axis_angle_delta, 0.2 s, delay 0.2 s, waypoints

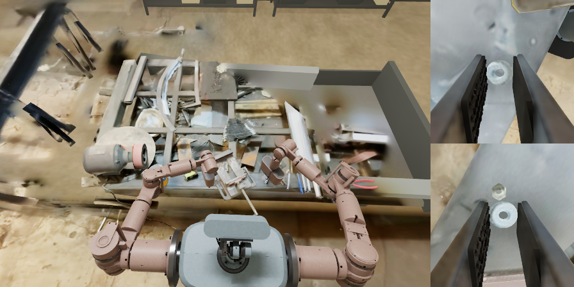R 488 -237 12, 0 0 -100, 82 57 0, 18. L 470 123 13, 0 1 -100, -94 -35 0, 17. Camera -89 38 1318, 54 3 -84, 4 -100 -1

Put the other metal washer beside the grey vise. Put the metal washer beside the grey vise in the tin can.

right position: 0.0 -0.1 0.1; rotation: -0.10 0.88 0.46 0.4; gripper: 1.5
left position: 0.0 0.1 0.0; rotation: -0.58 -0.44 -0.69 0.6; gripper: 1.2
